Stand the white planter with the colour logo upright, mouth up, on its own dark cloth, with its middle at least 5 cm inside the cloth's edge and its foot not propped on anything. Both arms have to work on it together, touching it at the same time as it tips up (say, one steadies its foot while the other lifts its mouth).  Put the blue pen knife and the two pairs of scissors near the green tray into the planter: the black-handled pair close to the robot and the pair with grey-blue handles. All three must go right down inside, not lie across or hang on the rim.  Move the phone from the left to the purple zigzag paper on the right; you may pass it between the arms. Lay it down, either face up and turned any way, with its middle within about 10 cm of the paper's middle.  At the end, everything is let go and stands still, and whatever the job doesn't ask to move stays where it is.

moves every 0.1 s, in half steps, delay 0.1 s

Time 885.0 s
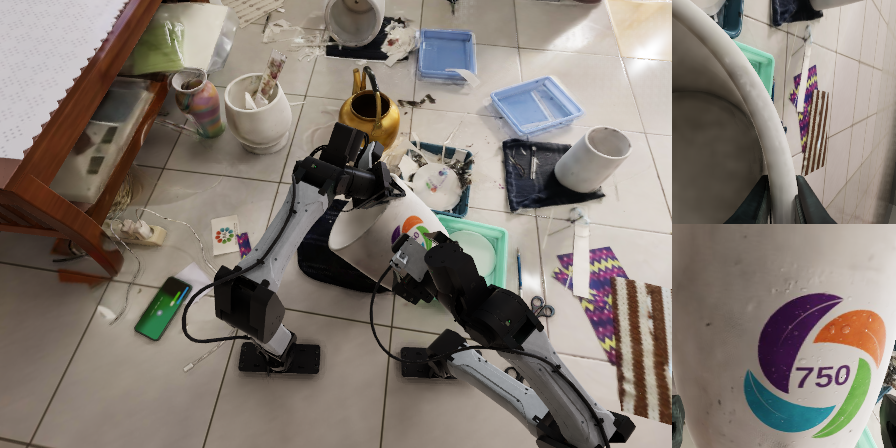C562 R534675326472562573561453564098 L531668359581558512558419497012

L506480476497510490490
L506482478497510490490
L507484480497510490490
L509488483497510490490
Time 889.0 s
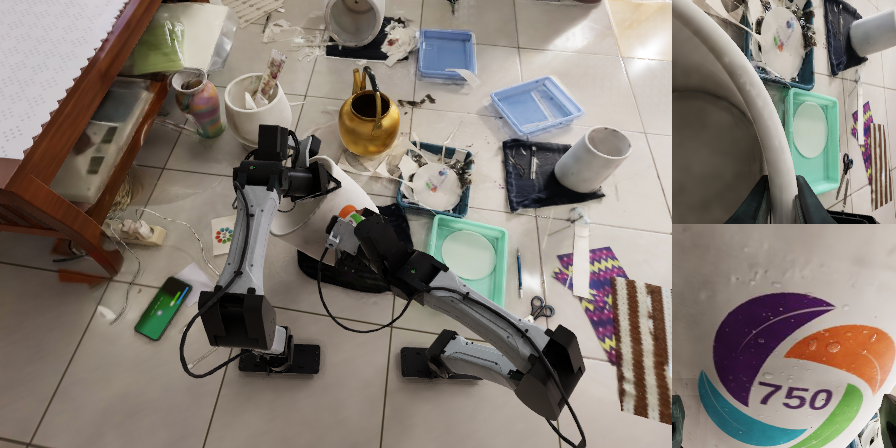C562 R501689347458558570547448571098 L496672368569564534571432483012

R540526499504512498500 L522568502489486539490
R551522494506516500500 L528566500495482546490
R561528484506520500500 L540568495502480556490
R566532481508522503500 L545566493508476563490
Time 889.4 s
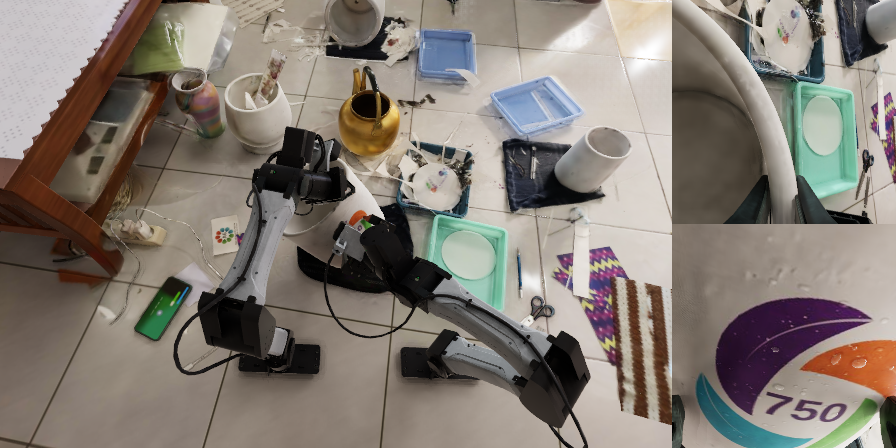C562 R507694345463557573549445568098 L505674366562571535579442478012

R566534477508524507500 L545570493511472567490
R564534479507526509500 L538568499515468567490
R560536478507528511500 L534572504519462568490
R558538476507530511500 L529574510523460568490
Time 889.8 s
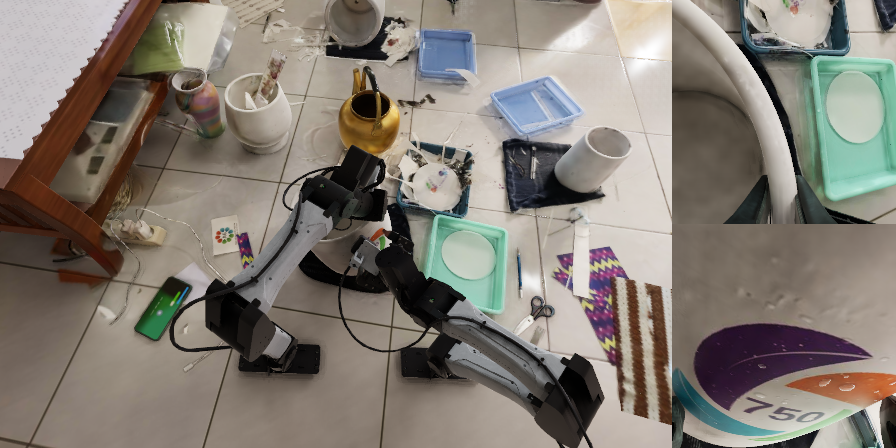C562 R519703340473554580558443558098 L523683357541583538589471466012

R556542476505530510500 L529572514526460562490
R556544476503532508500 L529568518528462556490
R554542472501530508500 L527558518525464546490
R557544466500528506500 L529550516521468536490
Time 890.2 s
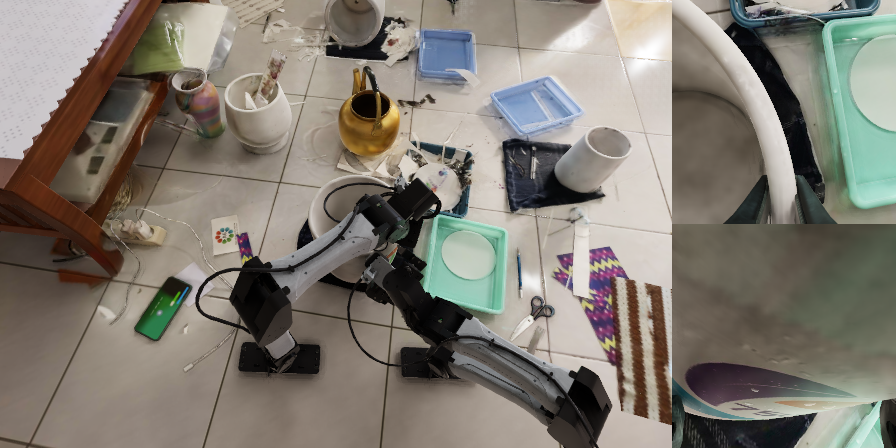C562 R526711335479552583564444552098 L535694351523587543592494462012

R546528471503522508500 L519542517516472527490
R534520476503516508500 L515546513514482527490
R521506489504514506500 L503546514514486529490
R514494499504512506500 L493546520512484529490
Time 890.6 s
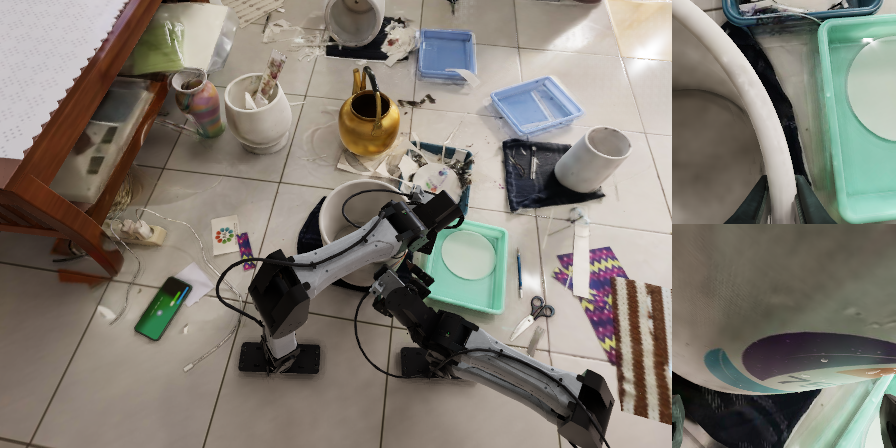C562 R531717330483553583568445549098 L541696349519587545594498466012

R514494503504512504500 L484546525512482527490
R512494503504510502500 L480546527514482527490
R512494503502508502500 L480546527514482529490
R512496503502508502500 L480546527512482529490
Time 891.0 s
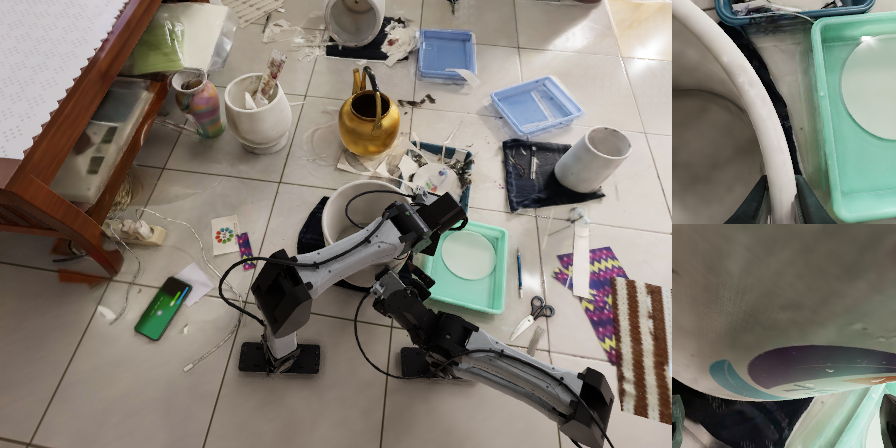C562 R531717329484552584569445547098 L542696349519587545594498466012

R510494503502506502500 L480546527514482529490
R506494504502506502500 L480546527514482527490
R504496502 L480546527514482527490
R502496502 L478546526512482529490
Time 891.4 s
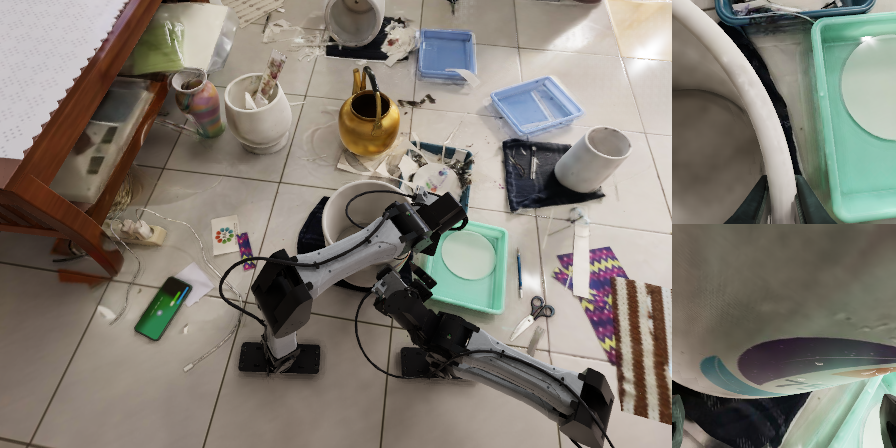C562 R532717329486551585571446545098 L542696349519587545594498466012

L478546526512482529490
L480546527514482527490
L480546527514482527490
L478546526512482529540
L478546526512482529540
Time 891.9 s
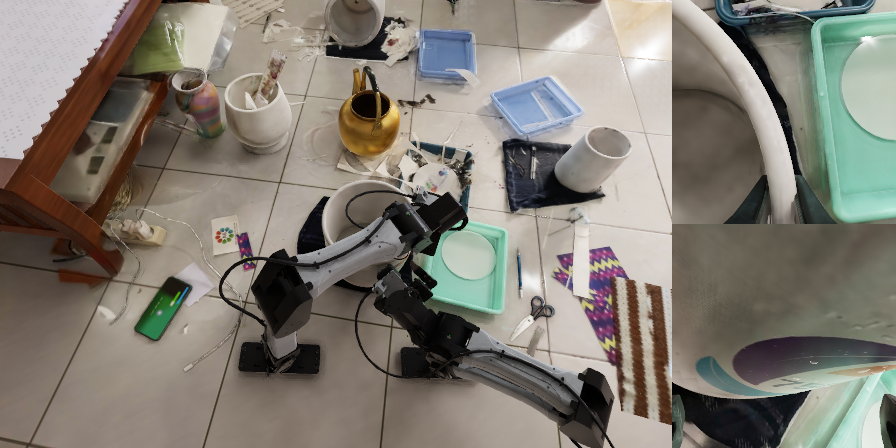C562 R532717330486551585571446544098 L543696349519587545594497465019

L474546530514482531535
L453542547520478533510
L453530545520480530505
L453514543522482526500
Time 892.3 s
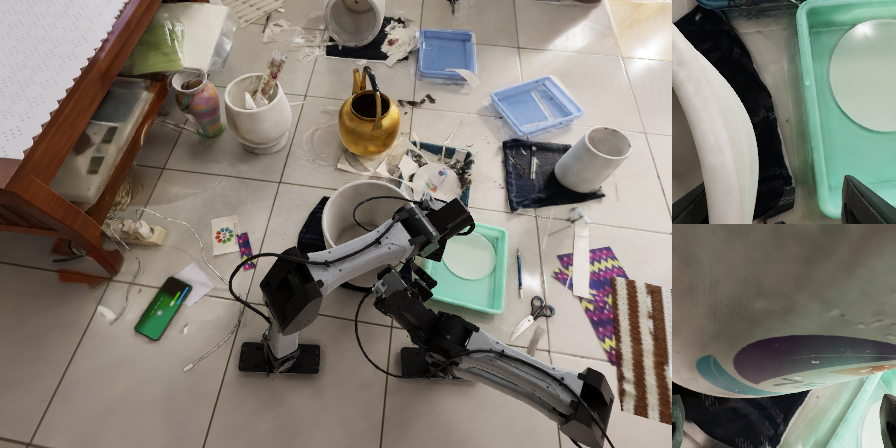C562 R532717330486551585571446544098 L546700346518589541594497465059

L453512541522484526500
R498496500 L457508539522486524500
R504496496500498500500 L465484534521488520500
R510494495500498498500 L472462528519490515500
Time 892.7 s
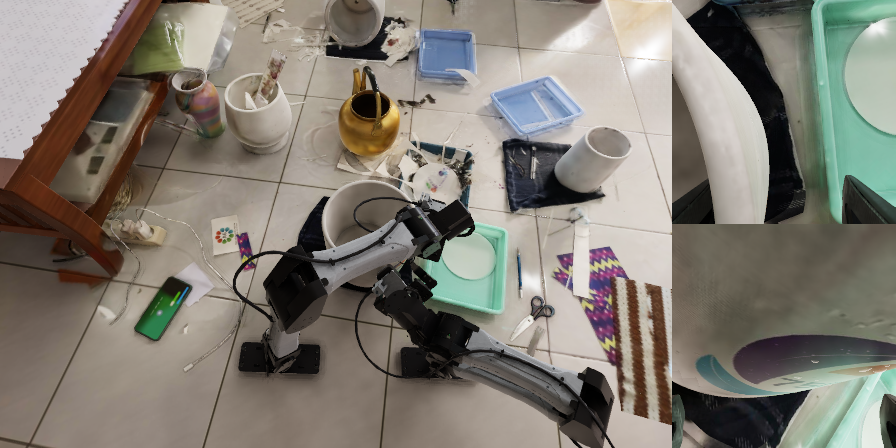C562 R533717329487552584571445545098 L543702347511590543595504468060

R525490484498496494500 L488412521519492509500
R536486477497494490500 L501364518522492502500
R554484472495496486500 L494350524524494500500
R568484469493500483500 L486364525522496500500
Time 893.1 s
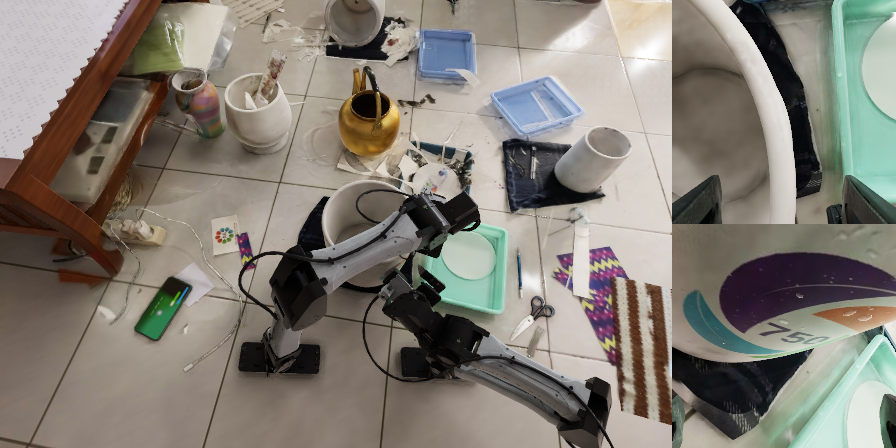C562 R539717326491556582566442547098 L541692346506591541595508469060

R578486474487510479500 L434406531517504509500
R580486478486516477500 L387438534511510517500
R575486483478524476500 L335458530506516527500
R571488485474528478500 L308460518502520528500
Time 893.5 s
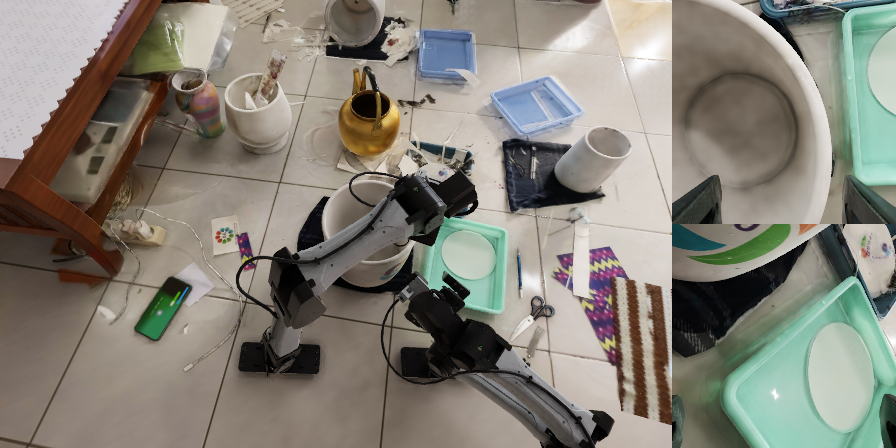C562 R554715321508563577563437545098 L532681348503592540594511468060

R565490493467532480500 L303474504500522530500
R562494496461534483500 L306492498496524532500
R560498504459536489500 L310512494490520533500
R557500512458536497500 L312522494485516535500
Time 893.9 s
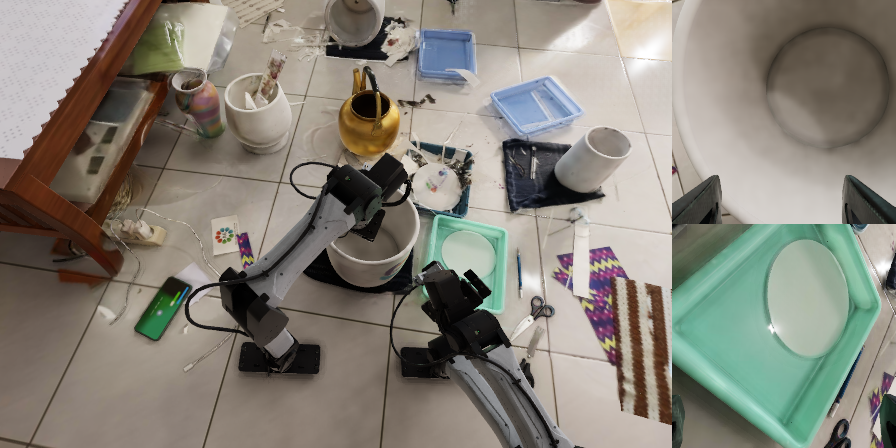C562 R568712320535573559567437538098 L500681348494594532591519463060

R559504522464536505500 L316530491481512535500
R560508526467534514500 L316536489479508535500
R564514529472532520500 L319538481476506530500
R566516531476532524500 L319540477472502528500
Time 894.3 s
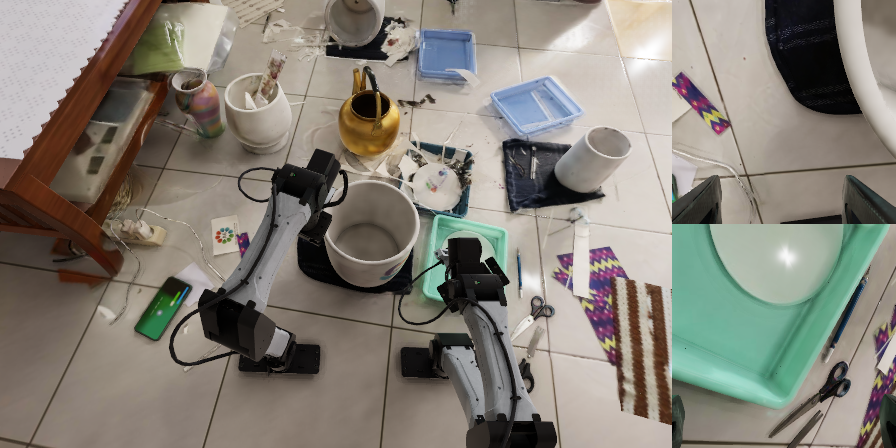C562 R581712323547583529578446530098 L471689347482597516590523463060

R570520531482528529500 L322540471470502524500
R572522531490528531500 L324542469468502522500
R574524529495526536500 L322546465465502518500
R574520531503526536500 L318550461461504513500
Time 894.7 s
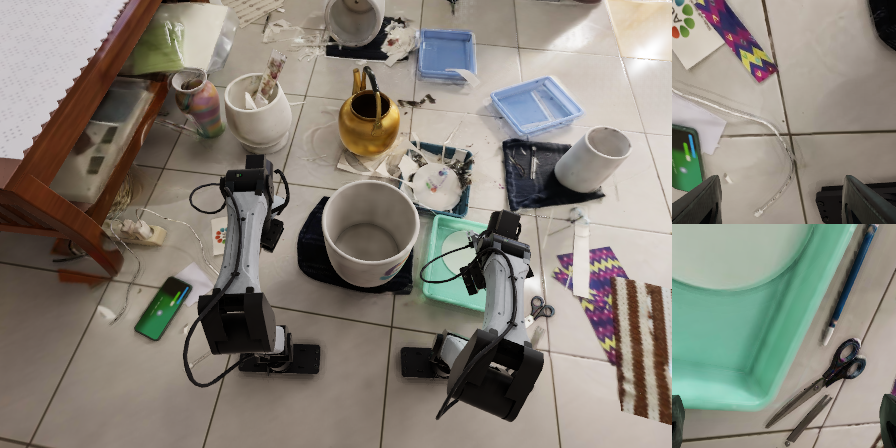C562 R597716328537593505592463513098 L440698342477597495593520470060

R576516534511524539460 L317552453461508509500
R576514534517522539460 L317552445464512503500
R566508533521518538462 L318554437466518500538
R556502532525514538479 L318554437470522498538
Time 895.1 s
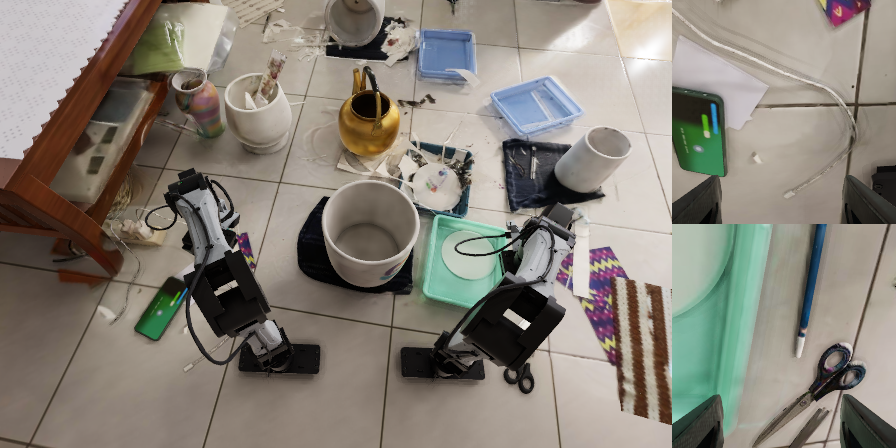C562 R612718331523597502597477495053 L415709335482596480596512474070

R540504529526510534490 L324550437476526498518
R532510528526508528500 L330544440482528499500
R514524525519502521500 L364544444484528501500
R502536522515498515500 L395544452486526503500
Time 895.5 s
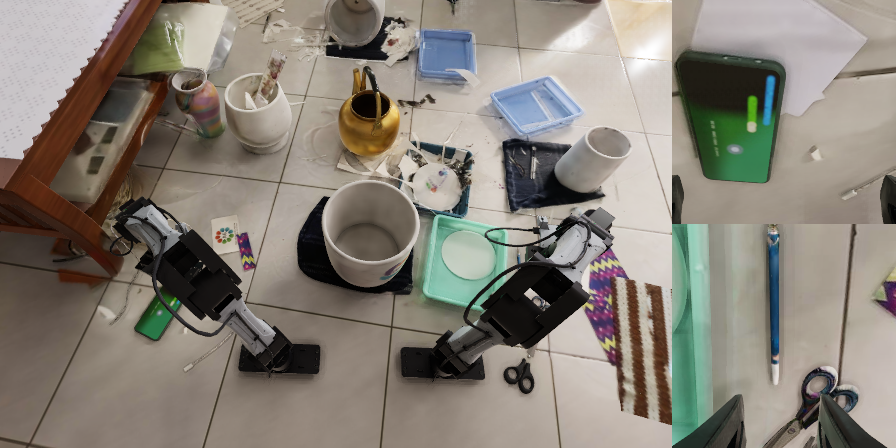C562 R622720334508599510598494483038 L387724325490596473595502470097

R497532520511496509500 L436534467486524505500
R491528511508496507500 L459524479487518507500
R484524503503496508500 L475508482487514509500
R482522499501496510500 L483502479487508507500
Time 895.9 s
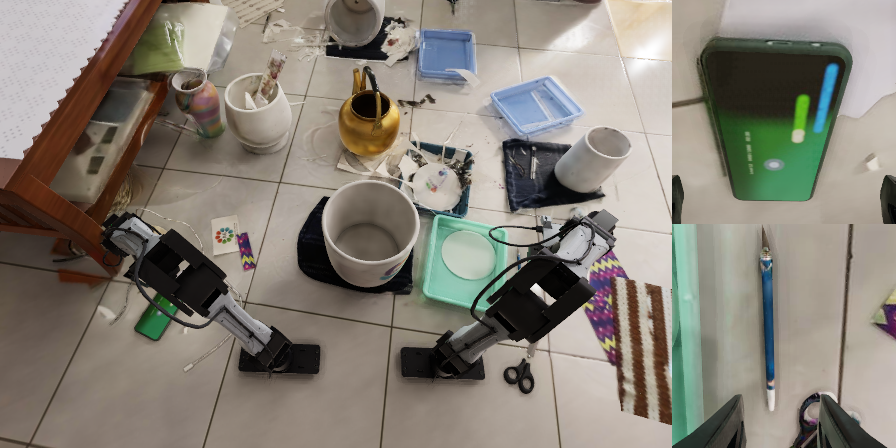C562 R623722337508599514598494483038 L381730324489596474593501464097

R480522497501496510500 L486498477485506507500
R482520497501496508500 L484496477487506507500
R482518497501496508500 L484496477487506507500
R482518497501496508500 L484496477487506507500
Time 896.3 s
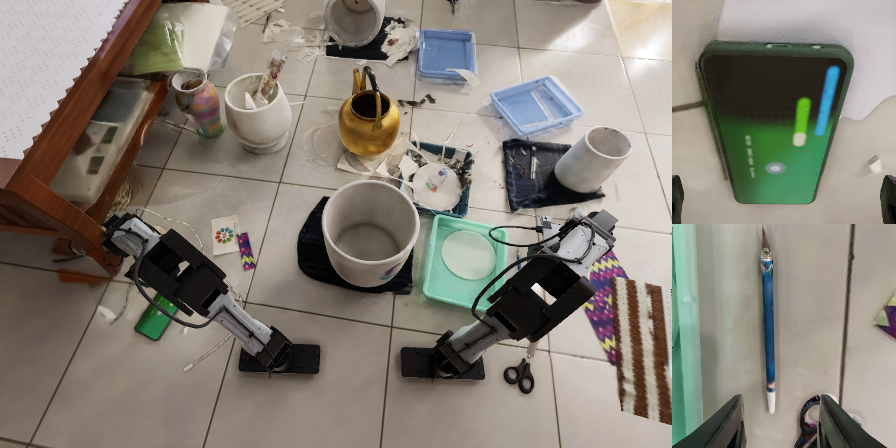C562 R623723337507599514598496483038 L381730324488596474592501462097

R486514497502496506500 L487496479487504507500
R490508499 L489496483490502505500
R496504500 L493496489494502504500
L496498496
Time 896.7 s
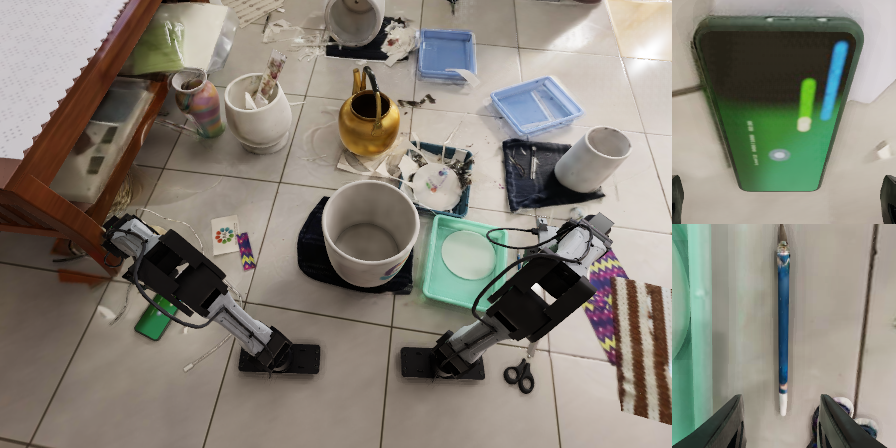C562 R621724336504599514599498484038 L379730322486594470592501460097

hold
hold
hold
hold
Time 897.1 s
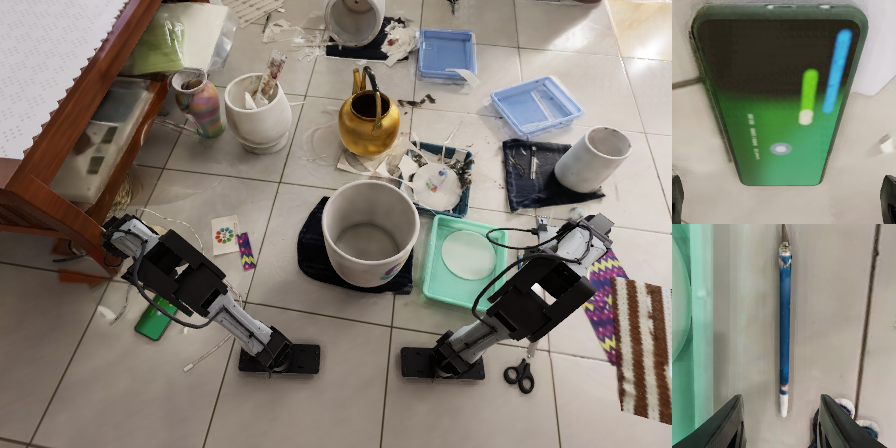C562 R621725336504599515599499485038 L379729321485594468592501460097

R502514500 L504520504
R502530502 L505538508
R500554504 L510556507
R500572506498502504500 L512564507
R496568506 L510554505
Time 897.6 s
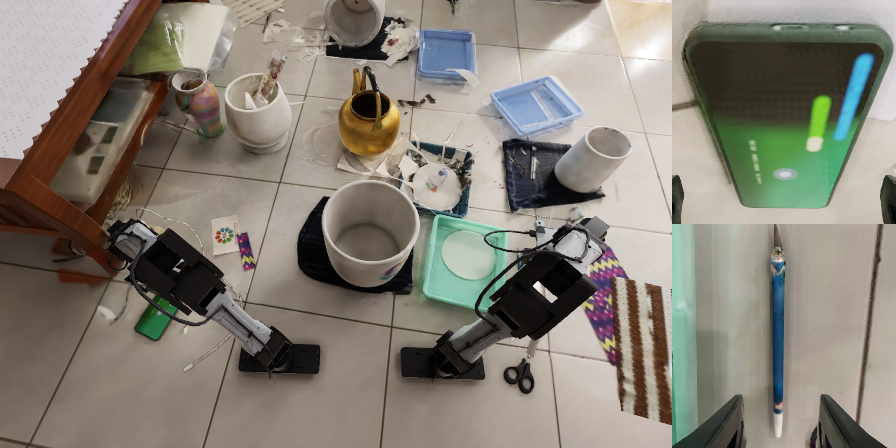C562 R623732338505599516599497485038 L378737321484594469592502460097

R494558506 L508544507
R495542508 L505524508
R495534508 L508512507
R496520506 L508506507
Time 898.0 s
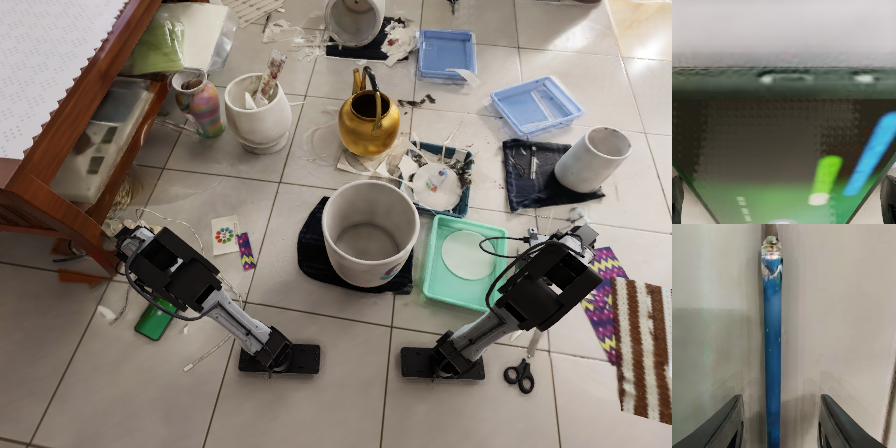C562 R623740338504599515599498485038 L378742321485594468592501460097

R494510504 L508506507
R494506504 L508506507
R494506504 L508506507
R494506504 L508506507
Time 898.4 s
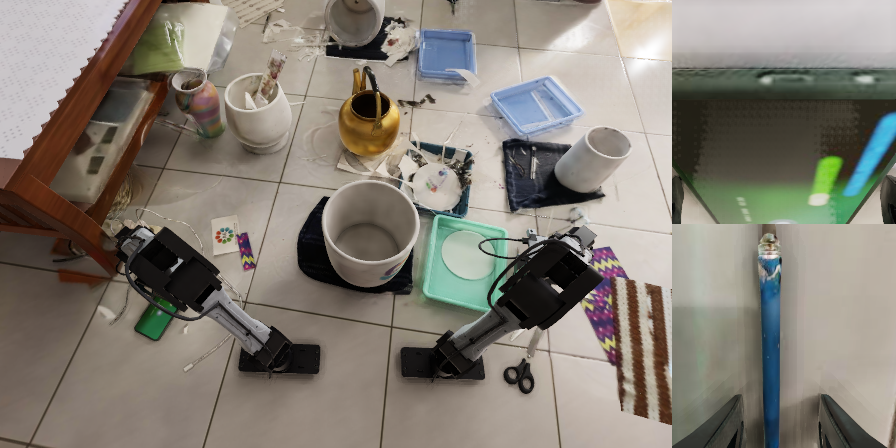C562 R623741338504599515599498485038 L378742321484593468591501460097

R494506504 L506504506
R494506504 L506504504
R494506504 L506504504
R494506504500504502462 L506504504502500498460
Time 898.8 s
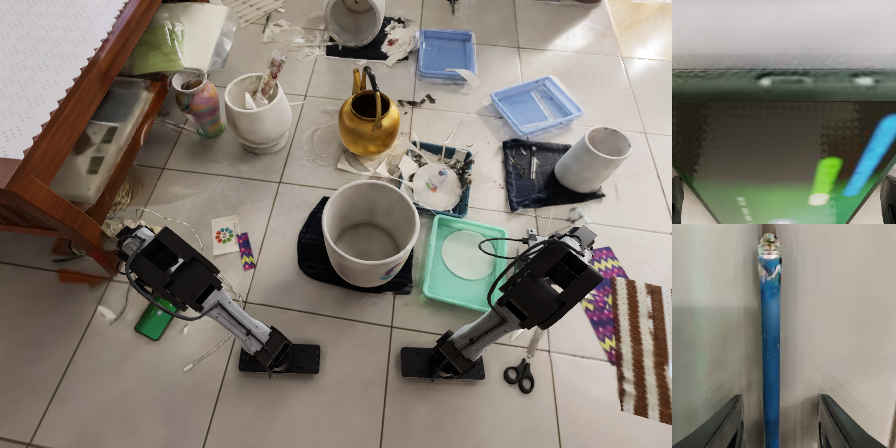C562 R623741338504599515599498485038 L378742321484593467591502460097

R494506504500504502462 L506504504502500498460
R494504502498504500487 L506504506504498498460
R496504502496504500494 L504504506504498498460
R496504500496502500494 L504504506504498498460
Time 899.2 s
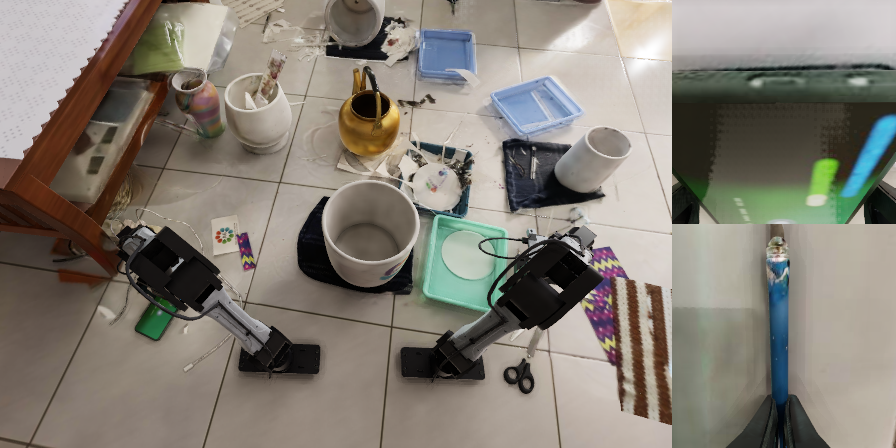C562 R623741338504599516599499484007 L379742321484593467591501459080

R496504500496502500494 L504504506
R496504500 L504504506
R496504500 L504504506
R496504500 L504504506
R496504502 L504504506
R496504502 L504504506
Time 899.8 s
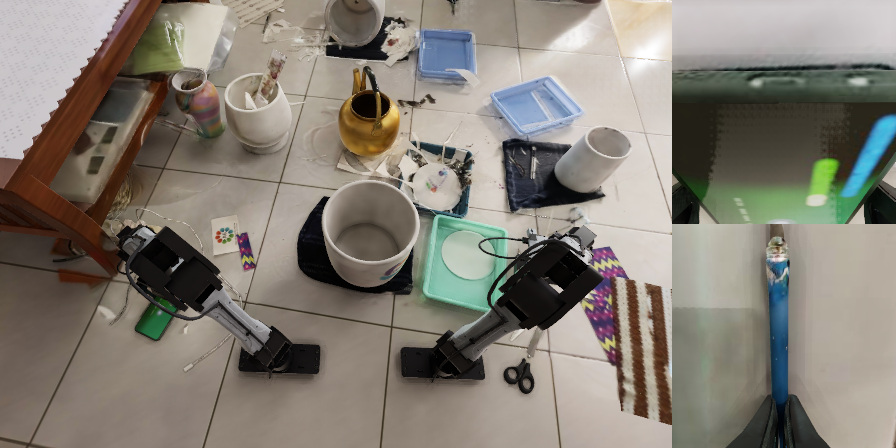C562 R623741338504599516599499483007 L379742321484593467591502459080

R496504502 L504504506
R496504502 L504504506
R496504502 L504504506
R496486500 L504492506
R494468498 L504478506
R491420507 L505442508
R489372515502500494494 L503406512508496503490
R477338565513498483494 L500376534523480520490
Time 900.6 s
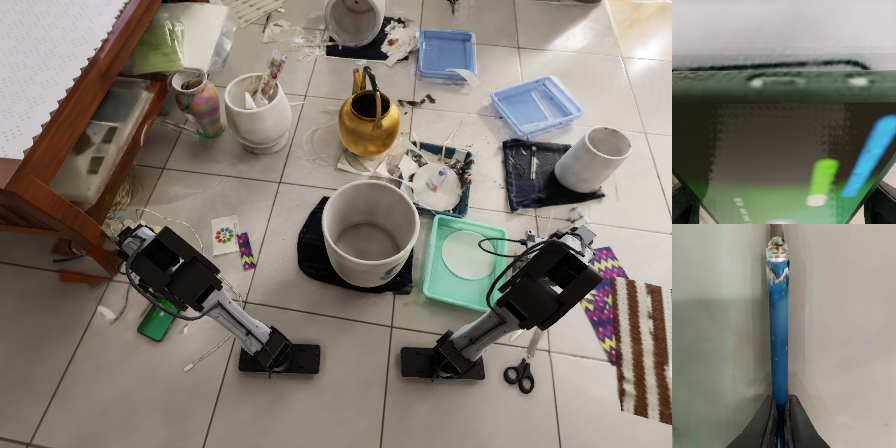C562 R618736335496600509598505483007 L383741319491593464592493461080

R458324603522498476494 L492354558535464539490
R424334613524500480494 L499354572547448549490
R402346601523504486494 L511370575553438550490
R390348580525508488494 L521388570559432542490
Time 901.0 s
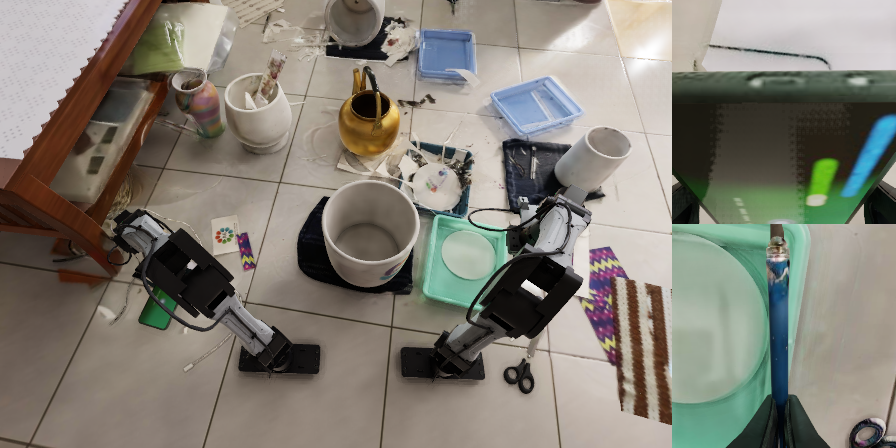C562 R605713351504599516599498490007 L385725328481595477597515480080

R383346568527508490494 L532400562562428537490
R370348547529506494494 L542408555564426527490
R363354532528504496494 L548410554567424523490
R353372515522494500494 L551410550571424515490
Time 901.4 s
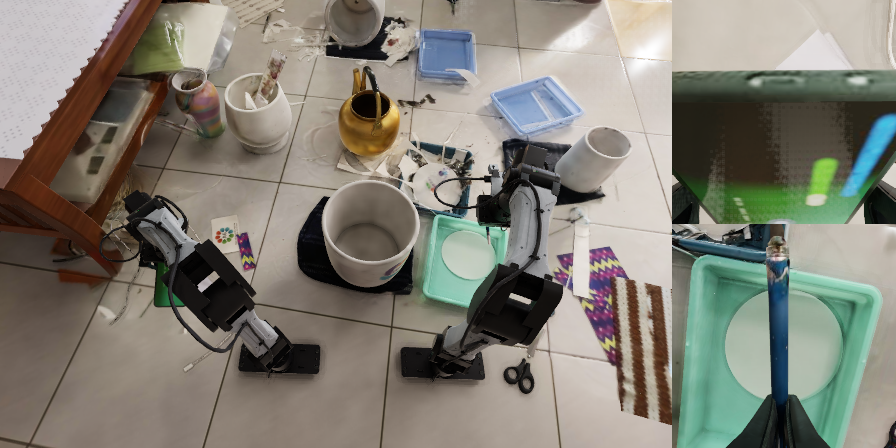C562 R585696359504597524600497493007 L390715337471596494595529514080

R349386511520488501494 L553408548574426509490
R345408505514476503494 L555408542574428503490
R344422501510470503494 L559408540576430497490
R344442493502462500494 L564410535577432489490
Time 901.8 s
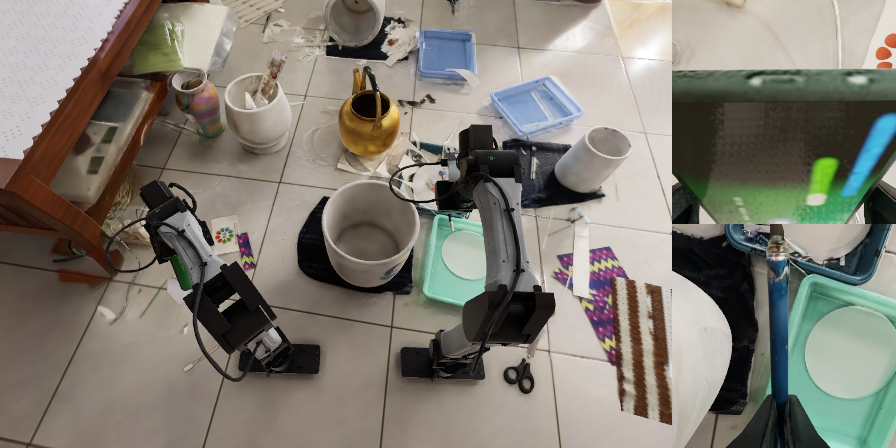C562 R557682361499596528600499509007 L400705345466593515582522554080

R344462489496456500494 L564410533579434484490
R351484475492452497494 L566412527580436478490
R356494464492452495494 L569414523578438472490
R390528462490462493494 L573414517577442463490
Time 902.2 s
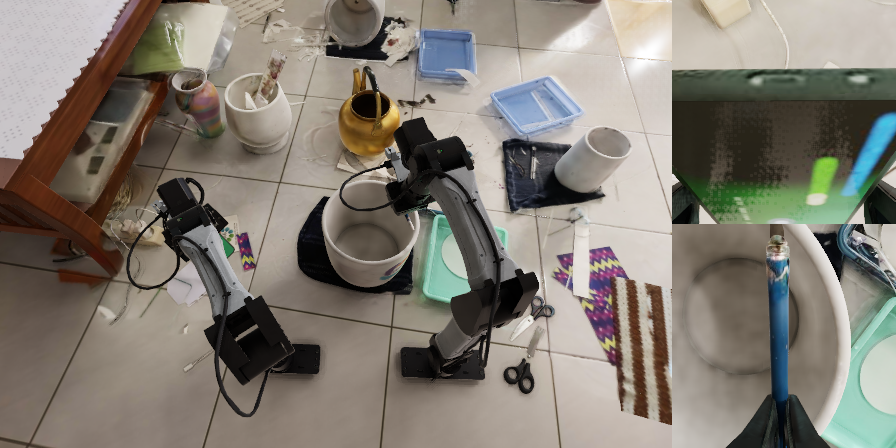C562 R526679356492598519591500540007 L412695350464585539558487581080

R422562472490472493494 L573414515577446459490
R463602485489486491494 L574416509578450453490
R487628491485494489494 L574416505576454447490
R498630494487498489494 L574418499572458441490
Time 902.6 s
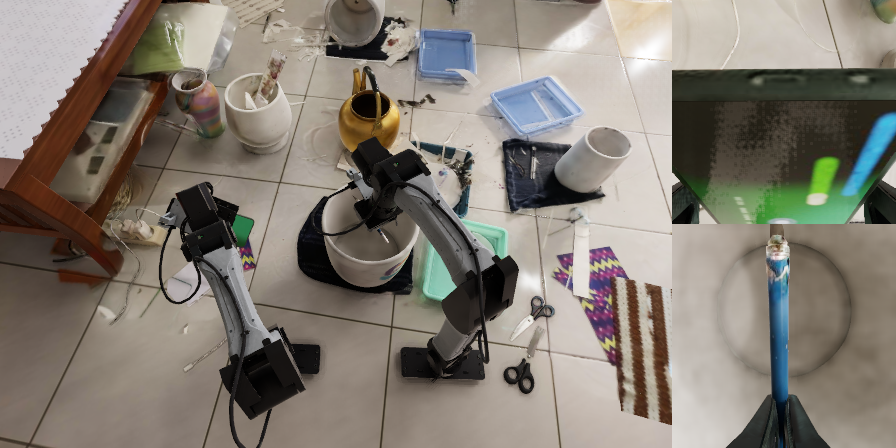C562 R516695353493599512586500551007 L424686352469574560530448580080

R500622494491500491494 L576420497571462437490
R502614494494500494494 L573424493565468434490
R502610494 L569428489561472434490
R502592494 L557436488550478441490
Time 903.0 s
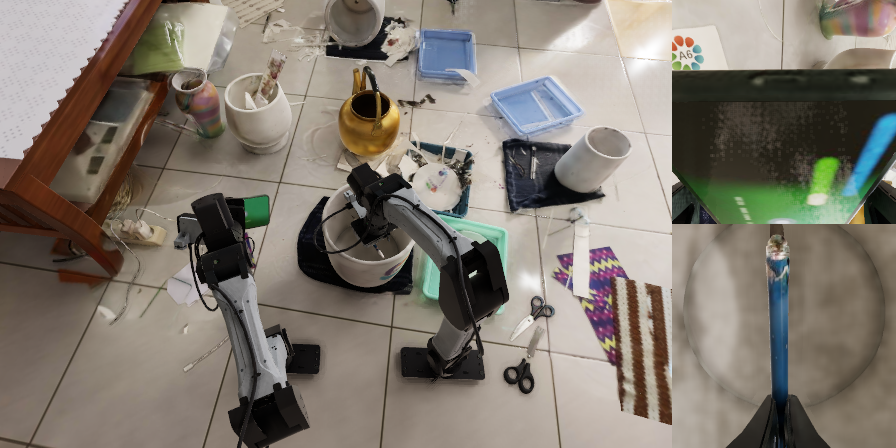C562 R516714353495600508586500551007 L434680352476562574501424564080

R503576492 L549442485544484449490
R500562496 L533450488533488462490
R500558498 L525456490526492474490
R500550496 L515462493519496485490
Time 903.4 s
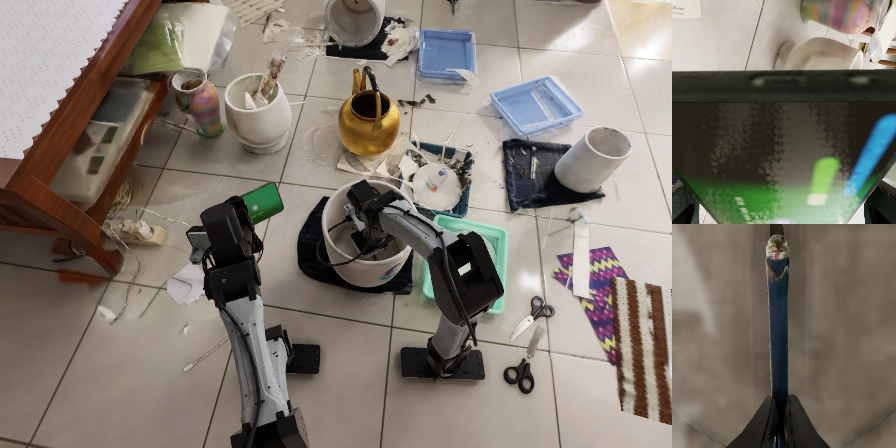C562 R516728353495600508586500551007 L441676351483554583476416550080

R500540496 L509464493515498493490
R500522498 L507464492514500499490
R498508500 L504464494514500503490
L504464494512500503490
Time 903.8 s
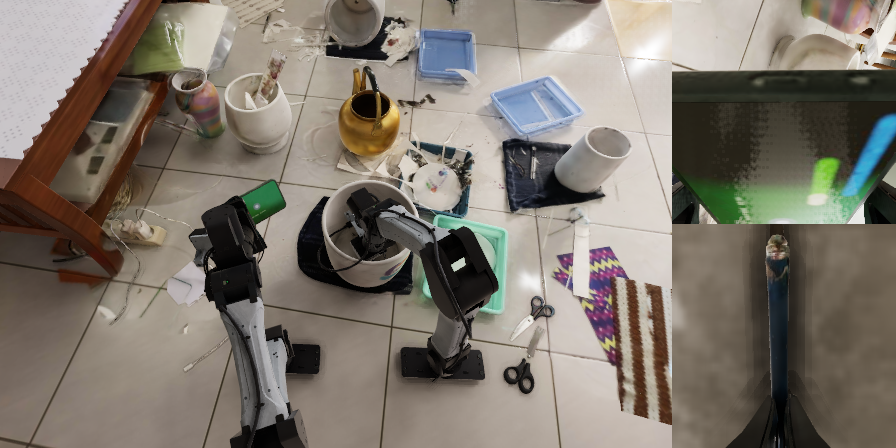C562 R516735352496600507586500551007 L442676351485553584470417547080

L505464492512500503490
L502468494512500503490
L500472496510500505490
L500480500506500502490
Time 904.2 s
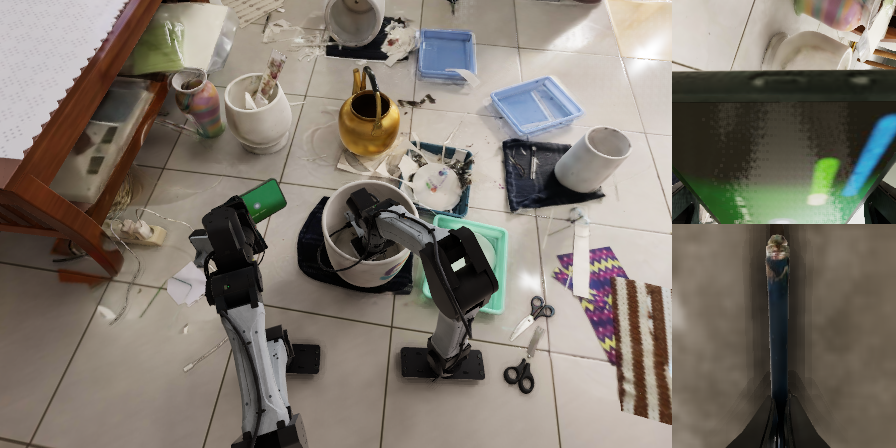C562 R516735352496600507586500551007 L443674351485550585471415544080

L500486500
L500488500
L500488500
L500492500
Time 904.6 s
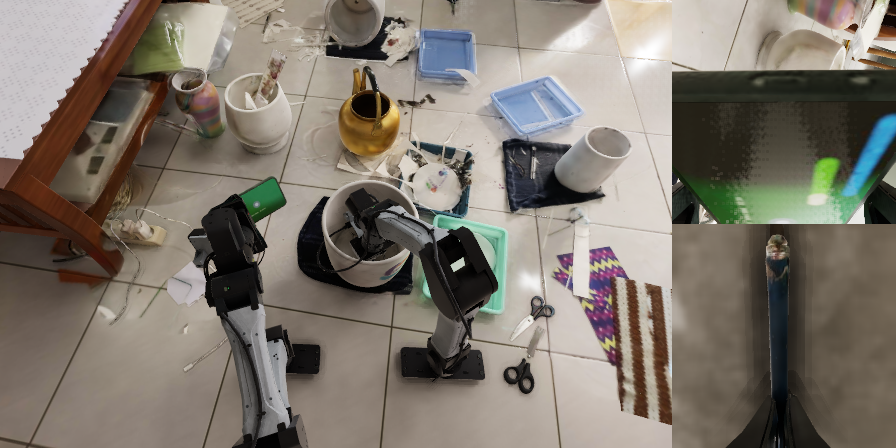C562 R516735352497600507586499551007 L443672351484548586471414543080

L500496500
hold
hold
hold
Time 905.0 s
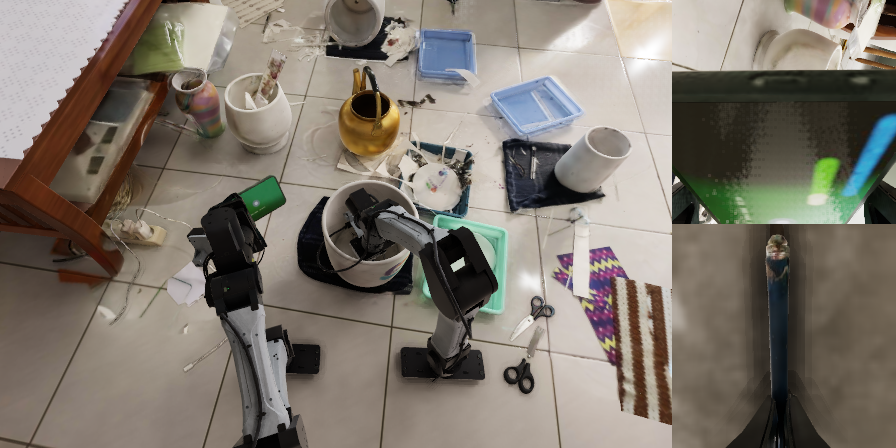C562 R516735352497600507586499551007 L443671351484548587471414542080

R500500500500500502518
R500500500500500502518
R500500500500500502512
hold
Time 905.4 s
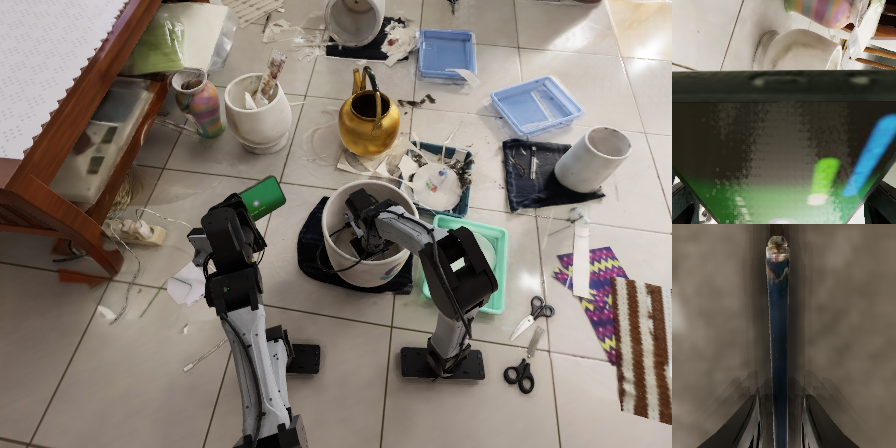C562 R516735352497600508586499551023 L443671351484548587471414542080

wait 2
R502482500
R502466500
R502416502
R495366512508500505500
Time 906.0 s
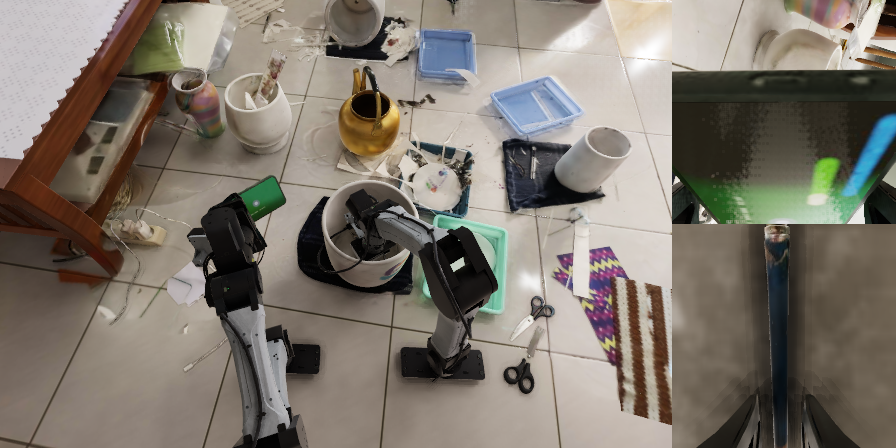C562 R518734350499600503586499551023 L443671351484548587471414542080

R486316527517500509500
R486292529521500512500
R488288523525500514500
R491292519527500516500
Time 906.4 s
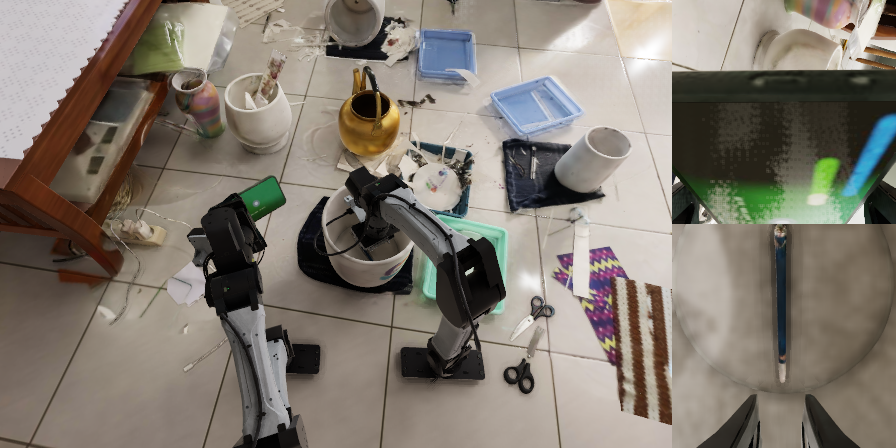C562 R517705351499600504586499551023 L443671351484548587471414542080

R501312514534520523500
R509332515542542529500
R524364506540568535540 L506498504500504500490
R534384502537586541540 L513496509500506500490
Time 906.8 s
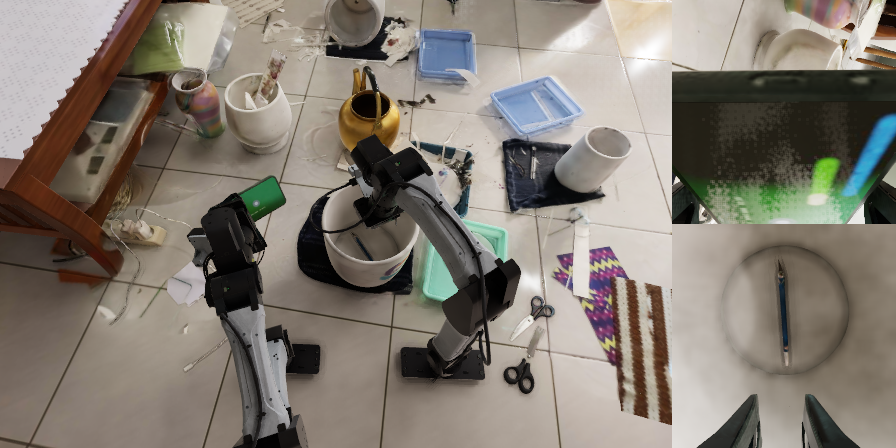C562 R516683352490598519590501543034 L443671351484548587471414542080

R544402505537602547540 L533488518500514500490
R552420504530608550535 L550482526500520500490
R556440498524610554523 L572480537500526500490
R558448498522610560506 L587480540498530500490
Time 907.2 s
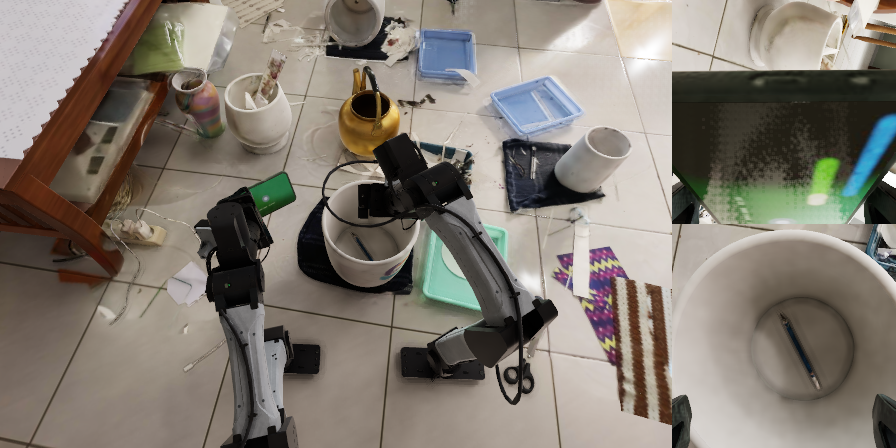C562 R520668353481588544598520501094 L450668353494547588476413544080

R559452492519606568500 L599480539498530500490
R561452490521604576500 L604476536500530500490
R559452488520598584500 L606480532502528500490
R557456486520594588500 L606484534502526500490
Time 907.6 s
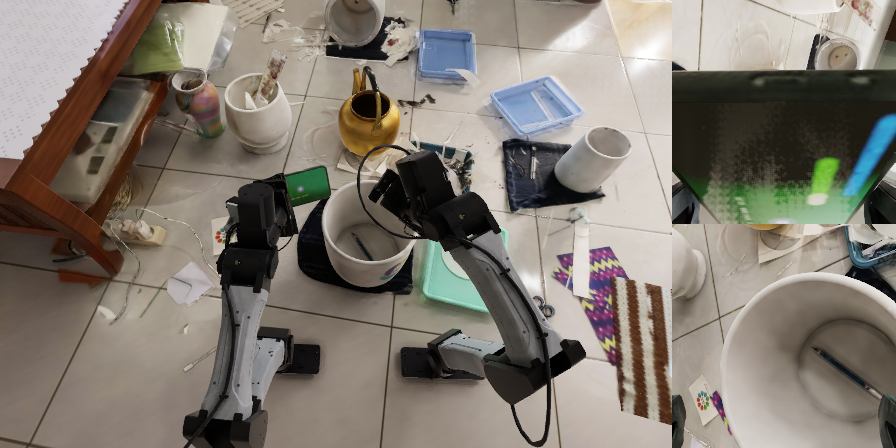C562 R527662353480574564575554461097 L469666360514549586488415550080

R549462487517588591500 L608490530502524498490
R543466491515582593500 L608496530502522498490
R518480499510562583500 L597504523500516500490
R493490508509542573500 L587508518500512500490
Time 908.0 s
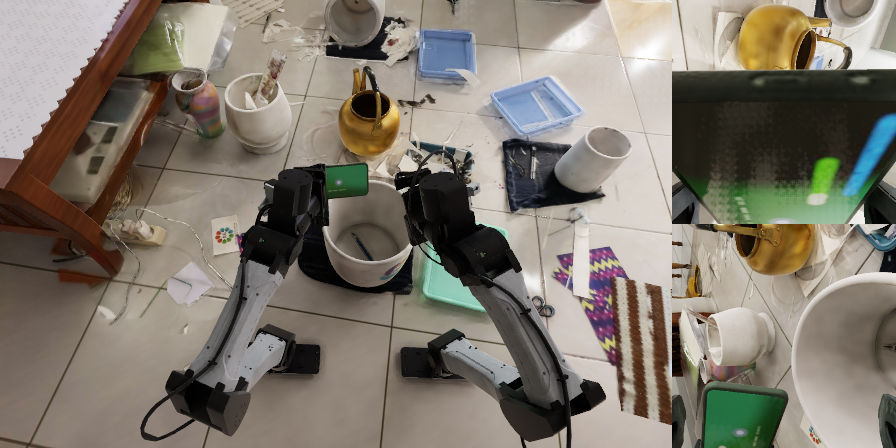C562 R532656351479556580523583448097 L490665364531548582497414552080

R465508516503516546500 L569506515500508500490
R443520516498494526500 L555504512502506498490
R449516510497488512500 L535502509
R458516505498486504500 L522500508
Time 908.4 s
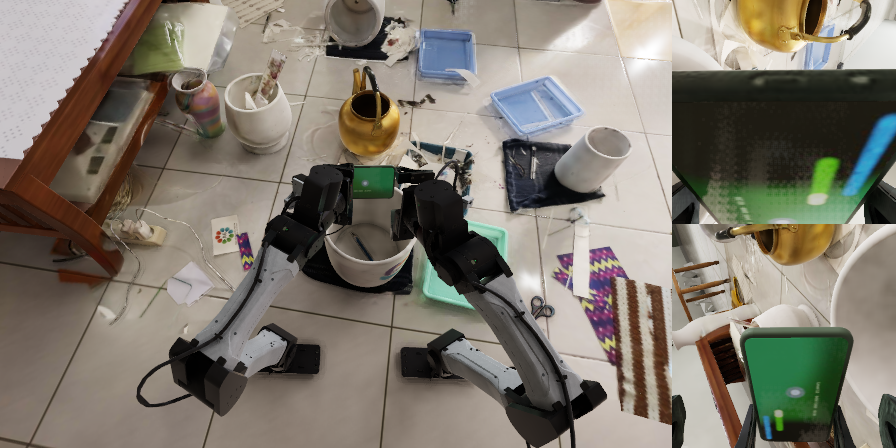C562 R525657355471547583498587450097 L504666366538549578502414552080

R476508500498492502500 L508500507
R488500495 L501500508
R496492494 L499498508
R496492496 L499498508
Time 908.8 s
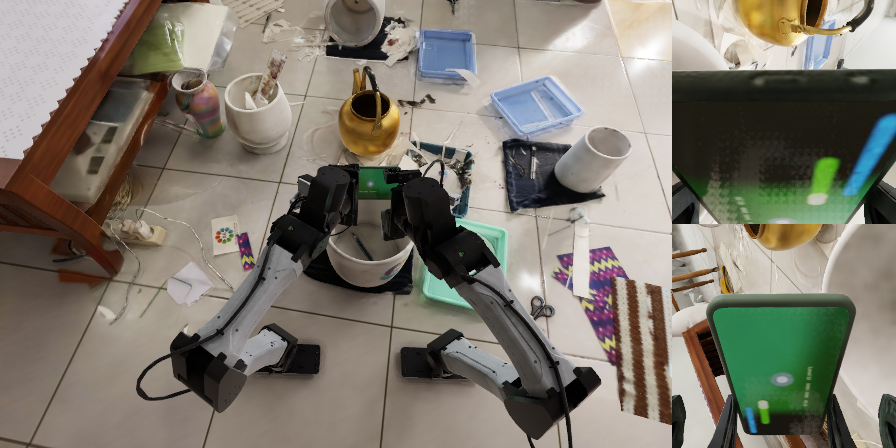C562 R522660356469549581500585448097 L505667366538549578502415552080

R498492496 L499498508
R498492496 L499498508
R498492496 L498500506
R500492496
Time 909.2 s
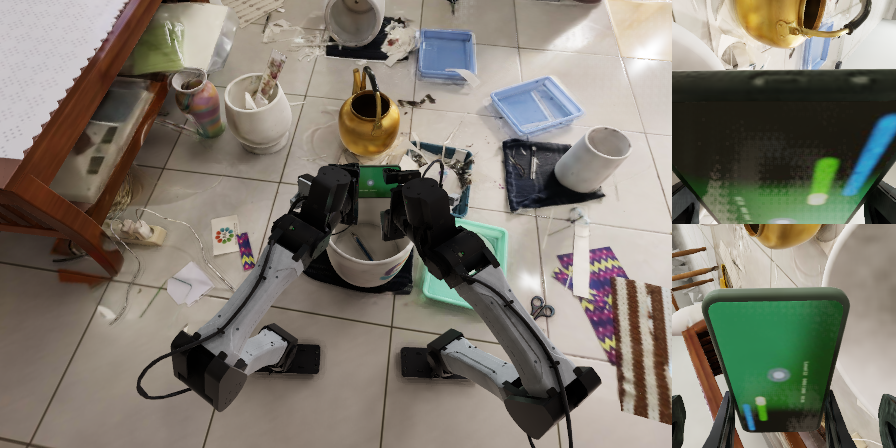C562 R522660355469549581500585448097 L505667366537548579501414552080

R502492496
R502492498
R502492498
R500496500
